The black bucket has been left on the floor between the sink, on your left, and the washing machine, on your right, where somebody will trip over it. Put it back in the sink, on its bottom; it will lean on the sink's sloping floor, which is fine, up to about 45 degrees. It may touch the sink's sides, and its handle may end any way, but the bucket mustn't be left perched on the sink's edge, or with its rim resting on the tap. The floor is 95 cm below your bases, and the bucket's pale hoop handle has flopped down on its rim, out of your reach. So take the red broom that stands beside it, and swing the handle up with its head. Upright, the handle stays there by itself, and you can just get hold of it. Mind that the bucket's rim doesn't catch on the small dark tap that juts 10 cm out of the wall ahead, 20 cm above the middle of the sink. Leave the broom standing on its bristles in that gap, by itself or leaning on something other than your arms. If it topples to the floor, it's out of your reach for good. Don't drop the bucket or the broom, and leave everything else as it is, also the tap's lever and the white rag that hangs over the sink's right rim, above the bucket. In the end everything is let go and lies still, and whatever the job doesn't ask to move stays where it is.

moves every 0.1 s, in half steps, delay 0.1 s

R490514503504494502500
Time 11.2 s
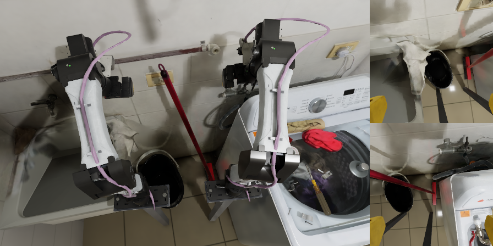C560 R546641371494588548599501511095 L439642362498589546600499507095

R481528506509488507500
R465546510517476512500
R452546514526468517500
R441544523534460520500
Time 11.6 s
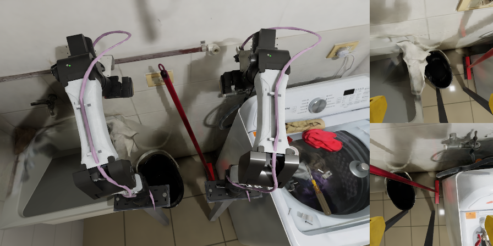C560 R543650370489588546599504516095 L439642362498589546600499507095

R438542530540458521500
R452518530534468516500
R452516532536466517500
R447516534538464519500
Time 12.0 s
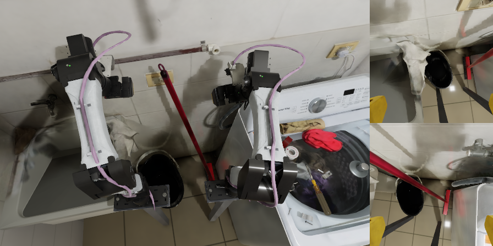C560 R536661372472581552594511532095 L439642362498589546600499507095

R455514522532470516500
R451518522532468518500
R446520525536464519500
R455512520530470516500
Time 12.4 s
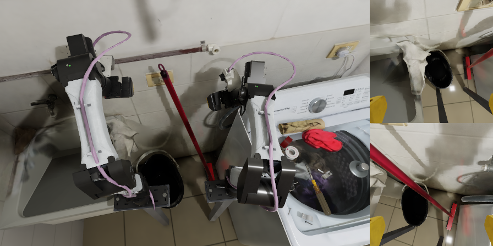C560 R530670374459573555588515545095 L439642362498589546600499507095

R451518520532466516500
R446520525538464519500
R453518520530468516500
R447524519530466518500
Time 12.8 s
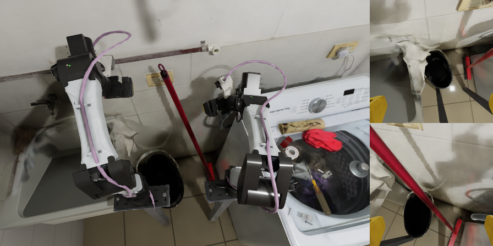C560 R525678375447564555581517557095 L439642362498589546600499507095

R442522525534462518500
R451518518530468516500
R450524516530466518500
R445522519536462521500
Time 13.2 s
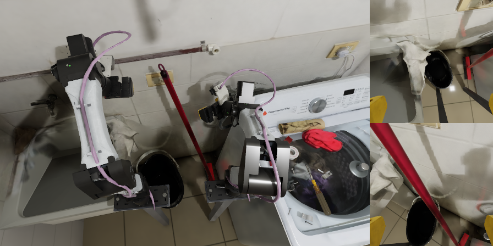C560 R520686377436556554572517568095 L439642362498589546600499507095

R452516516530468518500
R448524514532464518500
R448516515536464519500
R452512512532468516500
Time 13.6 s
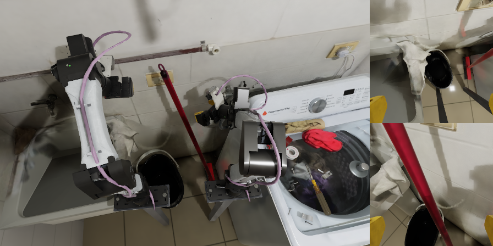C560 R514694379425545549560516578095 L439642362498589546600499507095

R457512509530470516500
R461500509532472516500
R463504507528472516500
R466506502523476513500
